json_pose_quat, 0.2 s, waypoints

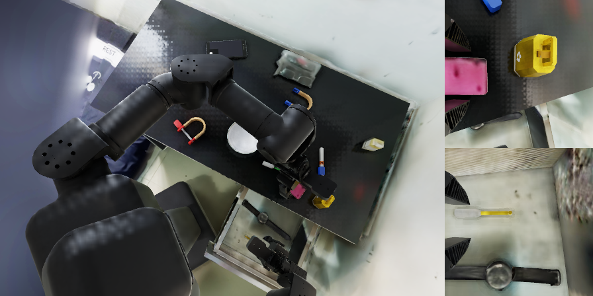R 277 -221 -158, -9 17 -98, 90 43 -1, 41. L 461 -71 19, 14 -40 -90, -95 -32 0, 62. Camera 228 19 808, 11 19 -98, 87 -49 0
{"right": {"position": [0.277, -0.221, -0.158], "rotation": [0.085, -0.531, -0.842, -0.049], "gripper": 0.041}, "left": {"position": [0.461, -0.071, 0.019], "rotation": [0.127, 0.794, -0.567, 0.179], "gripper": 0.062}}

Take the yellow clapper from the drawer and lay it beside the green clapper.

{"right": {"position": [0.273, -0.228, -0.159], "rotation": [0.083, -0.532, -0.842, -0.040], "gripper": 0.040}, "left": {"rotation": [0.127, 0.794, -0.567, 0.178], "gripper": 0.063}}
